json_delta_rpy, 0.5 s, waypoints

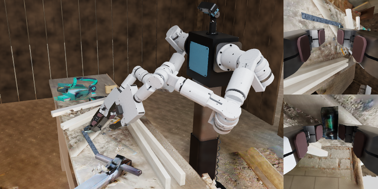R 713 -136 19, 65 -3 -76, 4 100 -1, 46. L 665 143 173, 28 -68 -68, 2 -71 71, 41. Camera 1034 1613 878, -32 -88 -34, -94 34 0

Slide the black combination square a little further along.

{"right": {"position": {"x": -1.9, "y": -1.9, "z": 2.6}, "grip": 0.52}, "left": {"position": {"x": 0.0, "y": 0.0, "z": -0.1}, "rotation": {"roll": -0.1, "pitch": 0.0, "yaw": -0.1}}}
